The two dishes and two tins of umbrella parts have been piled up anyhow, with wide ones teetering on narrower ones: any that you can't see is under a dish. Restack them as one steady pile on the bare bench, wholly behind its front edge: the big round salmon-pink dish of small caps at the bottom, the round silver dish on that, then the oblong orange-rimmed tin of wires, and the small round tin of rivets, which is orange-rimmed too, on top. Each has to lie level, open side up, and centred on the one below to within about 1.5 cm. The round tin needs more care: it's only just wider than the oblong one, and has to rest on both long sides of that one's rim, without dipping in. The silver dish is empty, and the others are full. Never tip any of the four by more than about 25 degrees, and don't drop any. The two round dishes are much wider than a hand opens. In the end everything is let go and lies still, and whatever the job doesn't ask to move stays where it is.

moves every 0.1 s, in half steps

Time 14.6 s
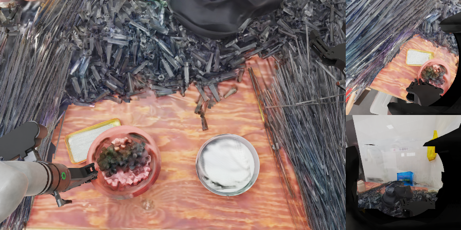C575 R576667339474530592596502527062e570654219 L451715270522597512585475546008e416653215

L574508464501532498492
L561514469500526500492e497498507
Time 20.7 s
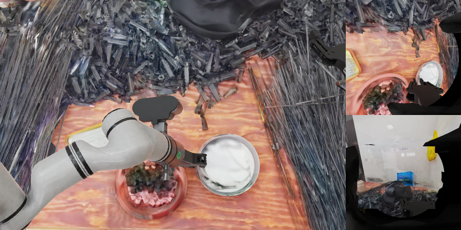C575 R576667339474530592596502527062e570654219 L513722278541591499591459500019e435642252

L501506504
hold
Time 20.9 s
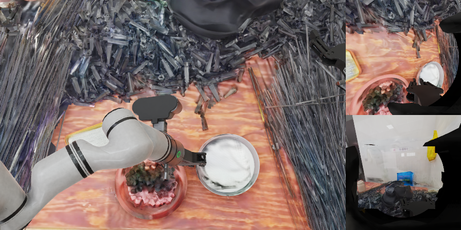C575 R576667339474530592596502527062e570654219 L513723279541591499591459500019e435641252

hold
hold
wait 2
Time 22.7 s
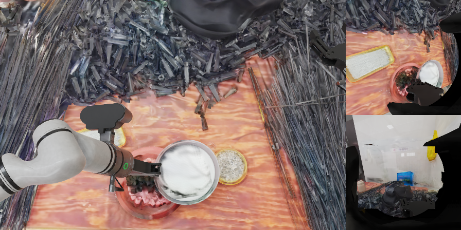C575 R576667339474530592596502527062e570654219 L486716272541591499591459498002e408637244

L397502481
L405504481
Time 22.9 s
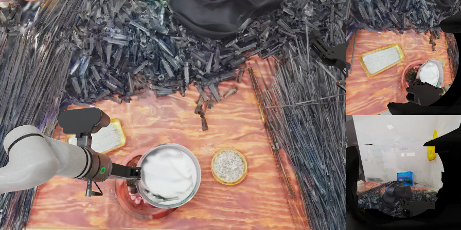C575 R576667339474530592596502527062e570654219 L476716270541591499591459498002e401635238

L431506486
L453506491e478496466
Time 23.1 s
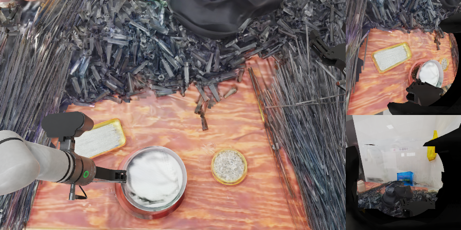C575 R576667339474530592596502527062e570654219 L469717269541591499591459499002e397634234

L481502496e491504481
L495502497
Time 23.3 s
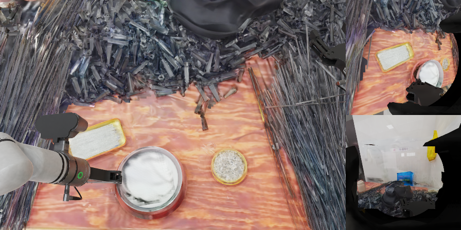C575 R576667339474530592596502527062e570654219 L467717268541591499591459499002e396634232

hold
hold
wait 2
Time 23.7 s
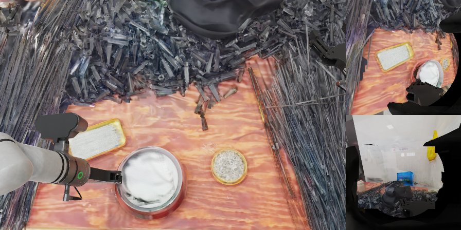C575 R576667339474530592596502527062e570654219 L467717268541591499591459499002e396634232

hold
hold
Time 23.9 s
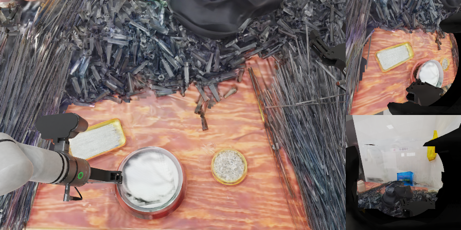C575 R576667339474530592596502527062e570654219 L467717268541591499591459499002e396634232

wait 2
L501508498
L501514496502500500498
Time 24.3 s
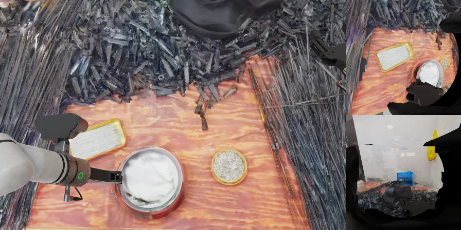C575 R576667339474530592596502527062e570654219 L467718268541591500591459499002e396635232

L501514494
L503514495501500498498
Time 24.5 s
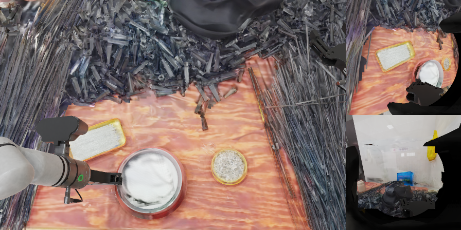C575 R576667339474530592596502527062e570654219 L467719268541591500591459499002e396635231

L503512497
L503512497
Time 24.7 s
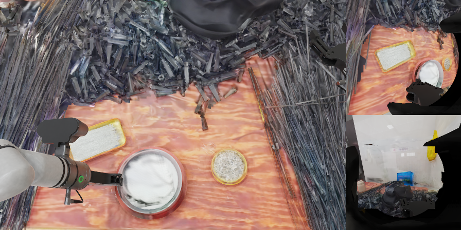C575 R576667339474530592596502527062e570654219 L467721267542591501591458499002e396636230

L504512499
L502508500
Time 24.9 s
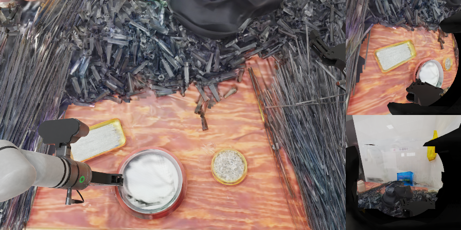C575 R576667339474530592596502527062e570654219 L467722267542591501591458499002e397636230

L501502498
hold
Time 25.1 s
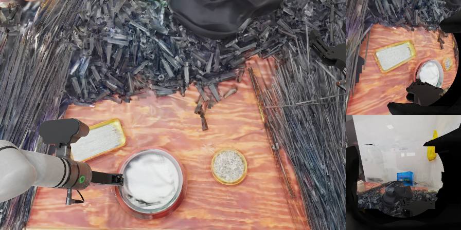C575 R576667339474530592596502527062e570654219 L468722267542591501591458499002e397636230

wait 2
L500496498500500500519
L498494499500500500519
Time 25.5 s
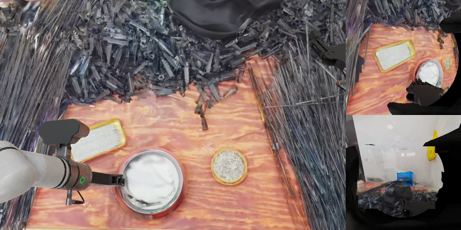C575 R576667339474530592596502527062e570654219 L468721267542591501591458499005e397636230

L490482500502500501514
L484470500
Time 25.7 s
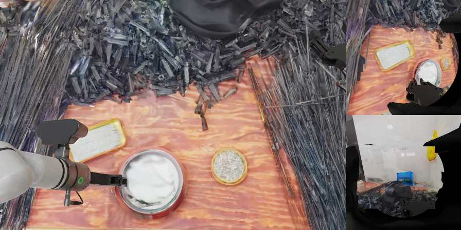C575 R576667339474530592596502527062e570654219 L467719267542591501591458498019e396635230

L480464513500492510500
L478464522500486516500
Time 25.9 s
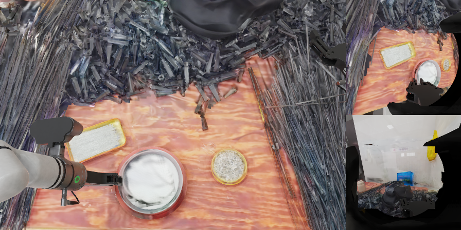C575 R576667339474530592596502527062e570654219 L465715268538592502592462503019e395634231

L491472547505486521500
L497484564506482523500
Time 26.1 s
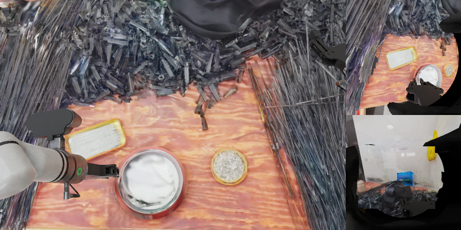C575 R576667339474530592596502527062e570654219 L463713273530595506595470510019e398633237

L513492581506480527500
L517498590504476532500
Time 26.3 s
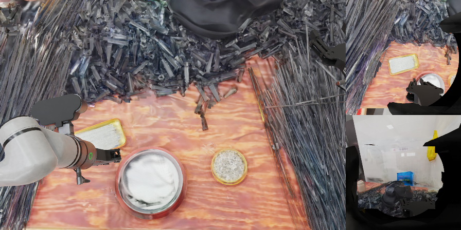C575 R576667339474530592596502527062e570654219 L463713282518598509596480519019e405632246

L526500591505478530500
L526504584505478530500e615498569
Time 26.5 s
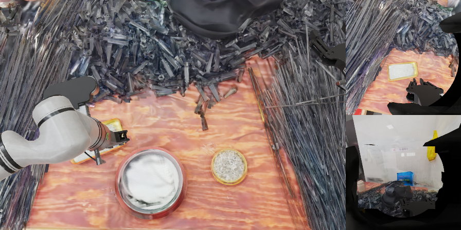C575 R576667339474530592596502527062e570654219 L465713289509599511596488526019e412632253

L520514557504484524500e595502543
L520520532502490516500
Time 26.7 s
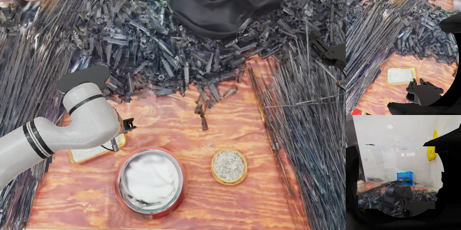C575 R576667339474530592596502527062e570654219 L466715297497599513594498534019e424632258

L509512512500496508500
L510500506
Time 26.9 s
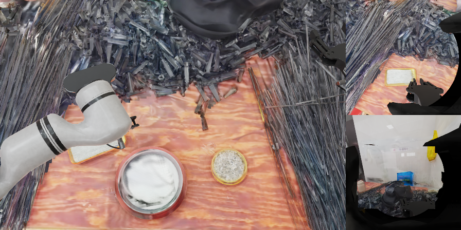C575 R576667339474530592596502527062e570654219 L467716298495599513594500535019e427632259

L504498501
hold
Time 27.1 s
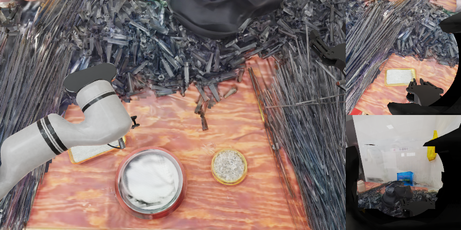C575 R576667339474530592596502527062e570654219 L467716298495599513594500535019e427632259

hold
L501516504
L501530506500498500500
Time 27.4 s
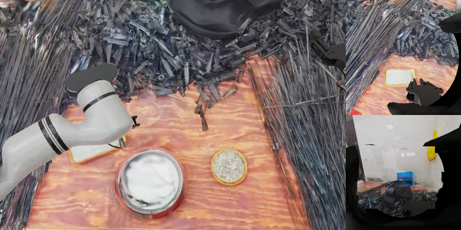C575 R576667339474530592596502527062e570654219 L467718299495599513594500535019e428632259

L501532504
L500526502
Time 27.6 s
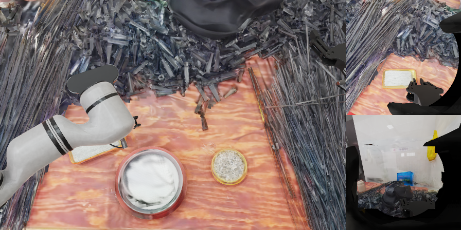C575 R576667339474530592596502527062e570654219 L467721299495599513593500536019e429633259

L500516500
L498512500
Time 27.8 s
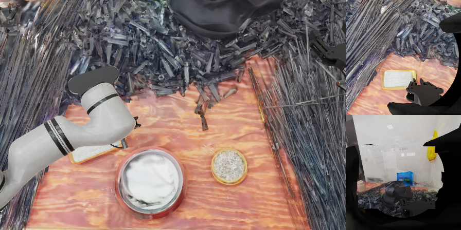C575 R576667339474530592596502527062e570654219 L467722299495599513593500536019e429634258

L498514500
L498516500
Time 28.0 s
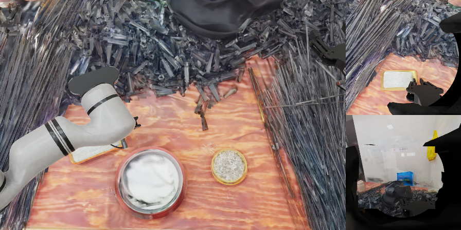C575 R576667339474530592596502527062e570654219 L467724299495599513593500536019e430634258

L500516500
L498514500
